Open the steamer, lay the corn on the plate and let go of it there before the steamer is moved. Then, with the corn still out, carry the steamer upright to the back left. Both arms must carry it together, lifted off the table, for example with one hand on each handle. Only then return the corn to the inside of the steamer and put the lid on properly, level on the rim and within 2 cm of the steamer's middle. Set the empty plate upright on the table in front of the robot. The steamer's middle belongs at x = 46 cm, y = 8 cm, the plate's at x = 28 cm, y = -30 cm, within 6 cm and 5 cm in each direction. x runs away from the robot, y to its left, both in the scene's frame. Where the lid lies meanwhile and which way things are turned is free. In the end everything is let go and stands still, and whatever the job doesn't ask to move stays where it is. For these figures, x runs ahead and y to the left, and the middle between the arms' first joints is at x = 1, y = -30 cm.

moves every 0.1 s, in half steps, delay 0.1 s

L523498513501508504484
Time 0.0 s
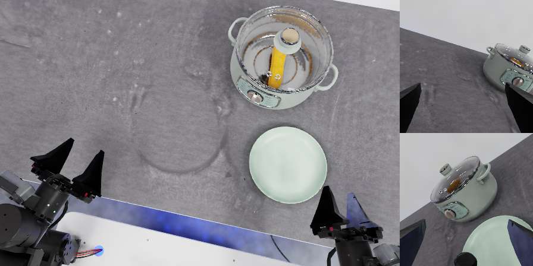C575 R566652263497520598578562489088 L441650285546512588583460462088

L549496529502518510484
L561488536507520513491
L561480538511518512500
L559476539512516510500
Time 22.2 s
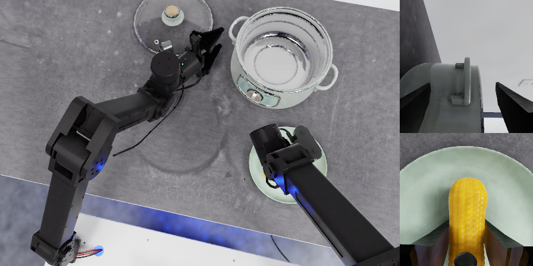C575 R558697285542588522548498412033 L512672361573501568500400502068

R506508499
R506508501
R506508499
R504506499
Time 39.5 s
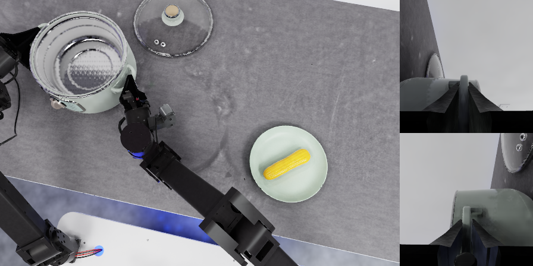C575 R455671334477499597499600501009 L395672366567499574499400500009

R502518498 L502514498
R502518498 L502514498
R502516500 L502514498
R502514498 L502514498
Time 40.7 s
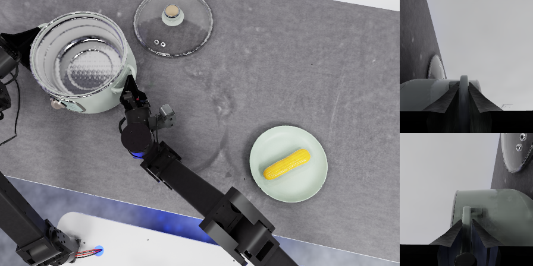C575 R455672334477500597500600500013 L395672366567500574501400499013

R500504500500500500534 L500506500495500497540
R500486500503500505514 L502490502500500500523
R500480502504500507500 L502488502502500500509
R500484502503500505500 L502488502
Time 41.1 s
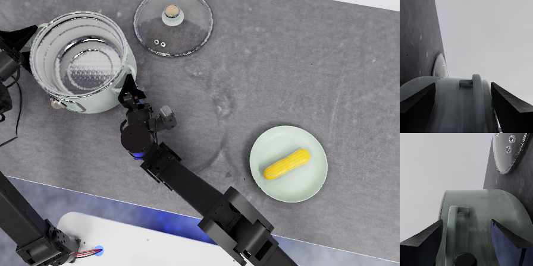C575 R455675333478503597503600498051 L395675366567501574499400502058

R500486502 L502492502
R498490500 L500494502
R498494500 L500496502
R500488500 L500488502
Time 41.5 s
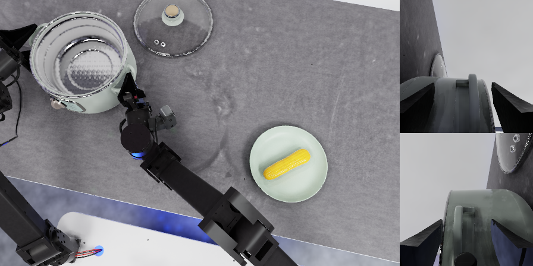C575 R455674333477501597501600499051 L396674366567501574499400502059

R500482500 L500482500
R515486483500498498500 L475486481498490502500
R532500467497498495500 L453496461497478505500
R532504469 L445504461497474505500
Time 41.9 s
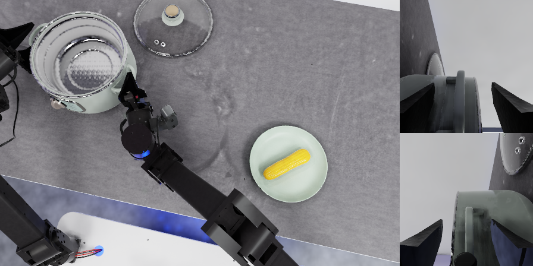C575 R457671331477502597502600499051 L394671363565501576500400501059

R533498471498496492500 L463504451498474509500
R539498469498494488500 L483504438496474511500
R537496472497494486500 L487498437497474513500
R540498477497494484500 L489500437495474515500
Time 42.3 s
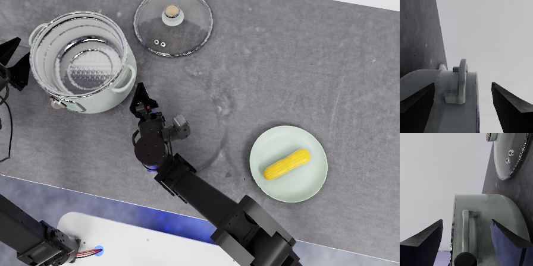C575 R464671325475505597507600497051 L388671353551506586504400504059

R542502475494494483500 L493504430493474516500
R540502475494494483500 L496504431493476516500
R538502476494494483500 L501502434490478519500
R540504475492492481500 L508502431488480521500
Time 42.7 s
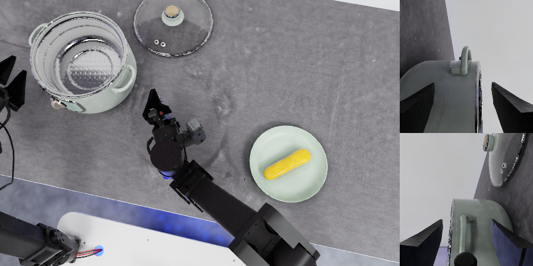C575 R472670320473510596515599494051 L387670339536514592512401510059

R542506475492492481500 L514506430486480519500
R542504475492494481500 L522510432486484519500
R541506473492494481500 L531508434484490520500
R542506475492492481500 L535506435484492520500
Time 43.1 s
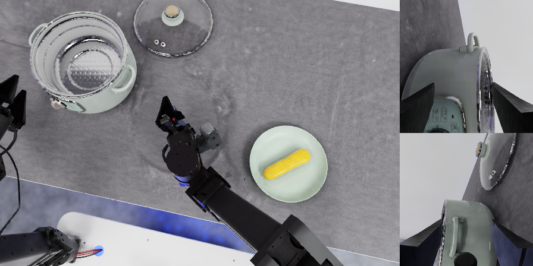C575 R481670315471518594527596490051 L392669325522525594525405520059

R542506475492492481500 L545508442484498520500
R544506474492494481500 L552512448481504518500
R541506473492494483500 L557512451481508518500
R542506475490494484500 L562512456483512516500
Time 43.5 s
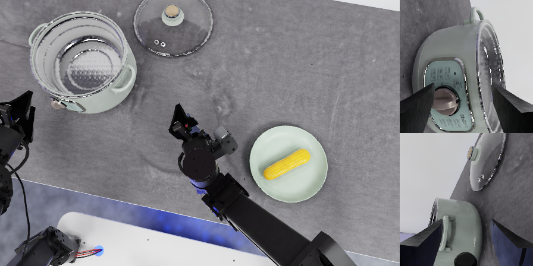C575 R489670310469525592536592487051 L402668315520536591536411527059

R544506474490494484500 L565510460485516515500
R544506474490494484500 L566510464487520515500
R545508472490494482500 L569510467489522515500
R547508470488492482500 L571508471489526517500
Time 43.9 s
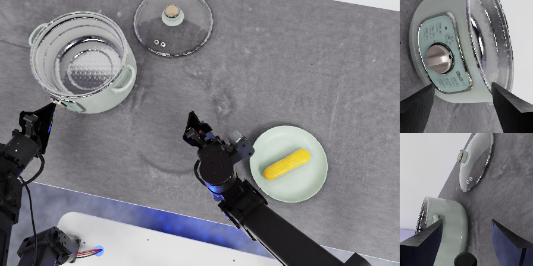C575 R497670306469532589544589484051 L414669309527543586546416528059

R541506473490494484500 L561504477491524514500
R543506473489494486500 L561502481493524514500
R548508467488494484500 L568502482495528513500
R544506474491496486500 L554500485497524513500
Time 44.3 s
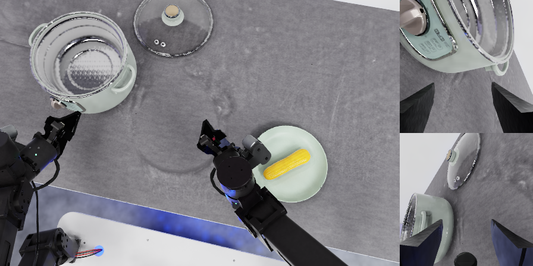C575 R505669300469540586551583480051 L428669304538550578558422523059

R541506473489496486500 L554500487497524513500
R548508467487494486500 L562500485497530515500
R541506473490496490500 L550500487498524511500
R541508471490496490500 L553502489498524511500
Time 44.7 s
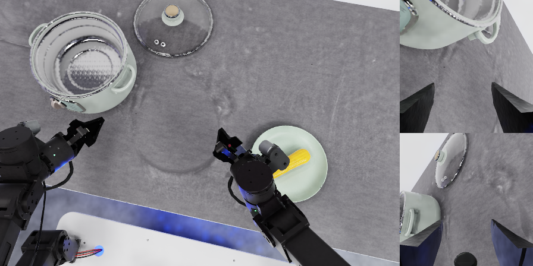C575 R514669295470547583558578476051 L440669302548555569566426513059

R548508465489496488500 L563500489499528513500
R541506473492498489500 L553498491500524510500
R539508473490496490500 L553500491501524512500
R546506468488496490500 L563502491501528514500
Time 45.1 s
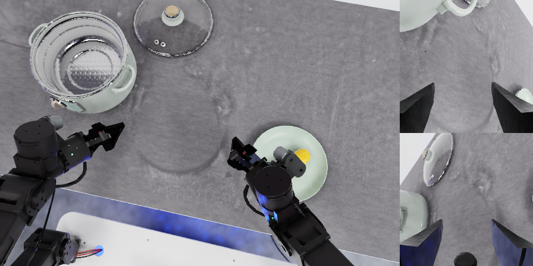C575 R522670290472554580562573472051 L451669299555558559572431501059

R543504471490498490500 L554500493501526512500
R539506469488498490500 L554500493502524512500
R544506466488498492500 L563500491503526514500
R543506471488498492500 L557500490502524512500
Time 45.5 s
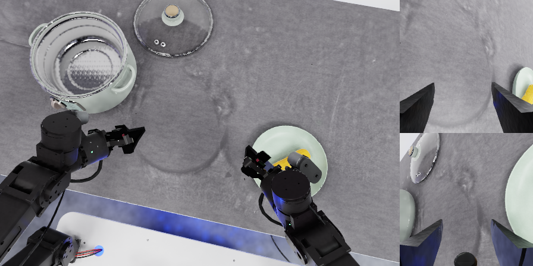C575 R530670285474560576566568468051 L463669298561563549576436488059

R540508469488498492500 L558500492503524514500
R542504467486498493500 L565502490503526516500
R540502469489500494500 L561502491503524514500
R540504467487500495500 L560504492503524516500
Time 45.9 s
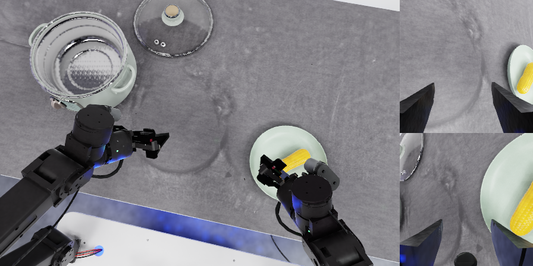C575 R538671279477567571568563463051 L476669295563567539577442474059

R542502467487500497500 L565506490506524517500
R540502467487500497500 L561506489505524515500
R538500467487500497500 L561506489506522517500
R540500467485502499500 L565506488506524519500
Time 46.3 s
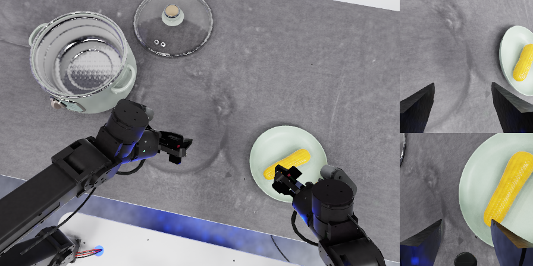C575 R546672274479573565569558457051 L489670293563572530577450460059

R538500467485502499500 L559506490506522519500
R538500466486502501500 L557510488506522519500
R539500463484504503500 L563512487508522521500
R536500466486504503500 L558512486506522519500
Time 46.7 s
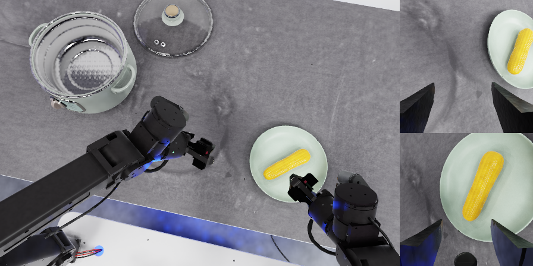C575 R554673268481579558567554449051 L502670291559577524574460446059

R535498464485506505500 L556512486508522519500
R537498462485508507500 L560512485508522521500
R533498462487506507500 L558514484508520521500
R531498461488508509500 L556516484508520521500
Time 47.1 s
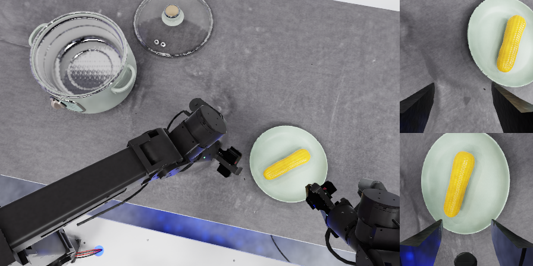C575 R562673261481584550561550438051 L517672287553583519568472432059

R533496460488512511500 L558518484511520522500
R531496461488512513500 L557518482510522520500
R527496462491514514500 L557520482510520520500
R525496462491516516500 L560520483510520520500
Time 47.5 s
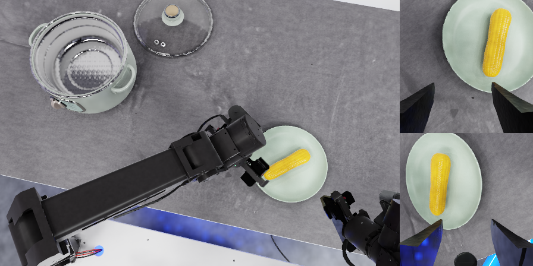C575 R569673255480586546552549430051 L528673284547586518561483423059

R523496464493516516500 L557522482510520518500
R513496475496508511500 L532518487505512515500
R501496487 L523516491505508513500
R495496497 L525514493506508511500
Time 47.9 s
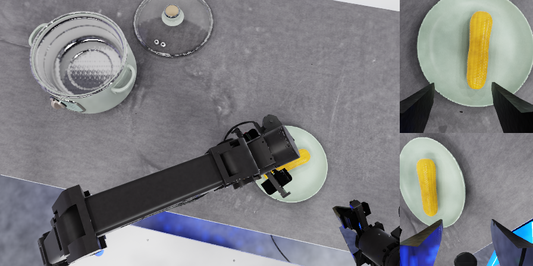C575 R573673250477587544541550423051 L539675281542589518554492416059

R496498499 L527518490506510509500
R498498498 L521516492504508509500
L516514497502506510500
L511514496502504508500
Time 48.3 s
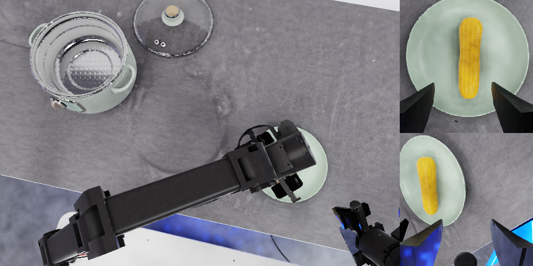C575 R573673250477587544541550424051 L544676279540590519549496413059

L507514494502504508500
L507514496502504508500
L510514498504504507500
L507514496501502506500
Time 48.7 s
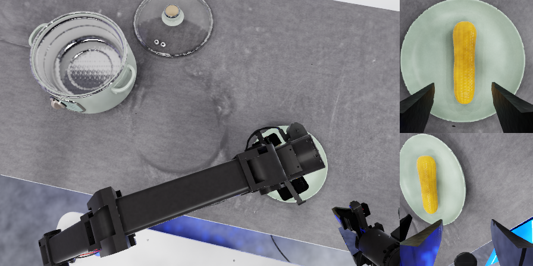C575 R572673249476587544541550424051 L547677279539590519547498412059

L502512498
L498510500
L496510501
L496512501
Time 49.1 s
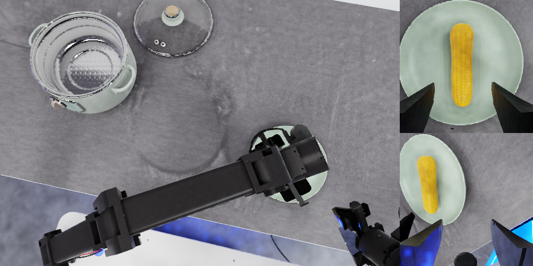C575 R572673249476586544541550424051 L548677278538590519546499411059

L496512501
L496512501
L496510501
L498504502
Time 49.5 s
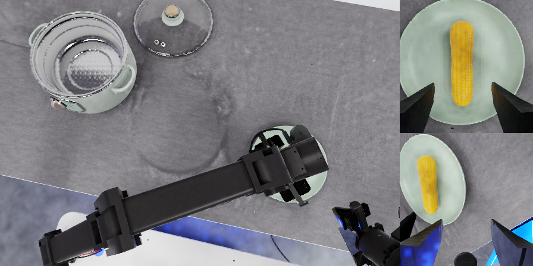C575 R572673249476586544541550424051 L548678278537591519546499411059

hold
hold
hold
hold
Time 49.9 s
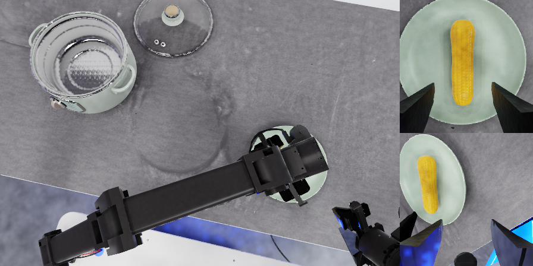C575 R572673249476586544541550424051 L548678278537591519546500411059

hold
L509524504
L516548509
L523562512
L523556512
L518536508
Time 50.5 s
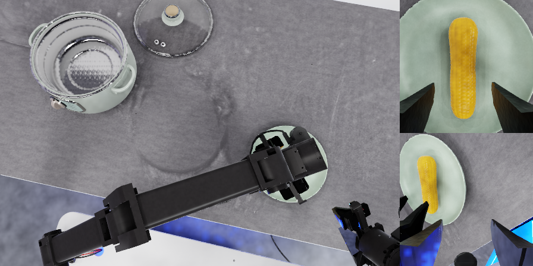C575 R572673249476586544541550424051 L550687280535592518546500411059

L516526507
L516524507
L516526507
L513522505
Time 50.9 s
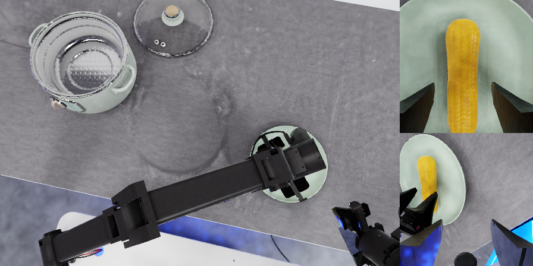C575 R572673249476586544541550424051 L553693281536592519547500411059

L511514504
L509506502
L509508502
L509510502
